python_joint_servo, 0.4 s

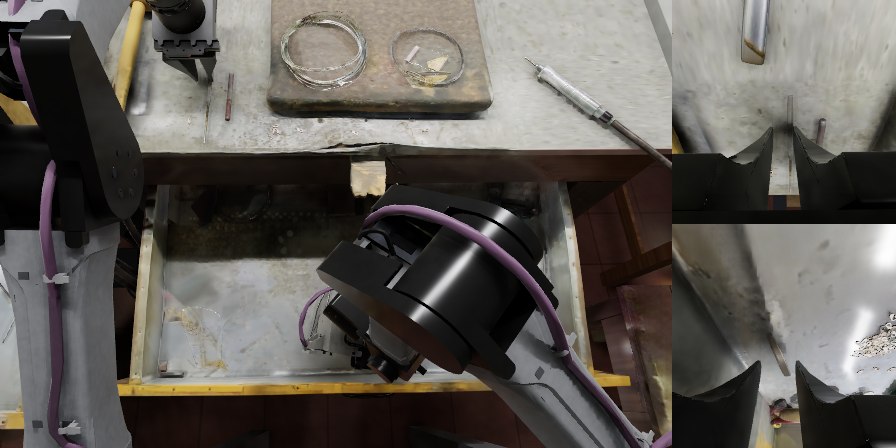R joints 49 151 45 20 8 -34, 185 -88 -237, 16 -4 -99, 98 -13 16, 34. L joints -2 149 136 -58 0 -2, 543 213 19, 32 0 -95, 0 -100 0, 19. Camera 100 43 531, 37 -3 -93, -2 -100 2
right.servo_j([0.849, 2.630, 0.780, 0.353, 0.145, -0.595])
right.gripper.move(0.034)
left.servo_j([-0.030, 2.607, 2.367, -1.010, -0.006, -0.030])
left.gripper.move(0.019)

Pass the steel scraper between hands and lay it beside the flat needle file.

right.servo_j([0.837, 2.659, 0.770, 0.395, 0.147, -0.605])
left.gripper.move(0.020)
